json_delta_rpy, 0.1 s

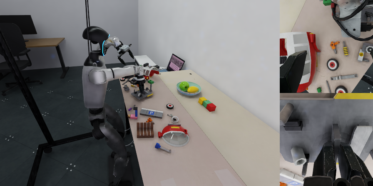R 296 41 37, 9 -25 -96, 89 46 -3, 6. L 225 177 234, 53 -30 -79, -80 -50 -34, 82. Camera 69 -845 587, 20 83 -53, 97 -23 0

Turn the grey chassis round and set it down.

{"right": {"position": {"x": 1.6, "y": -2.7, "z": 2.2}, "rotation": {"roll": 0.3, "pitch": 1.1, "yaw": 4.0}, "grip": 0.00}}
